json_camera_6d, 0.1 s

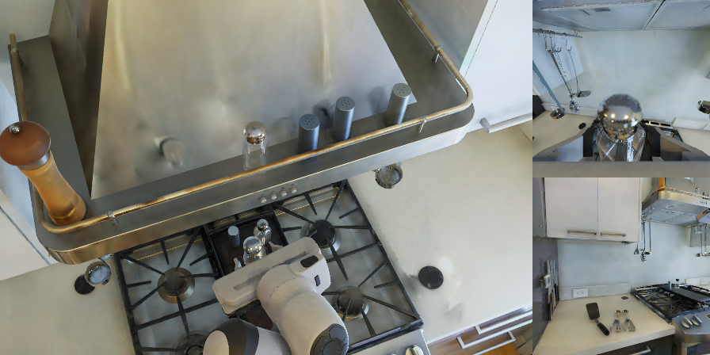R -21 147 1032, -40 -36 84, 88 -40 25, 49. Camera 1566, -1 -53 -85
{"arm": {"position": [-0.021, 0.147, 1.032], "rotation": [-0.244, -0.842, -0.480, 0.882, -0.399, 0.250], "gripper": 0.049}}

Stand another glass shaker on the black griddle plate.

{"arm": {"position": [-0.026, 0.136, 1.080], "rotation": [-0.280, -0.812, -0.512, 0.842, -0.464, 0.276], "gripper": 0.044}}
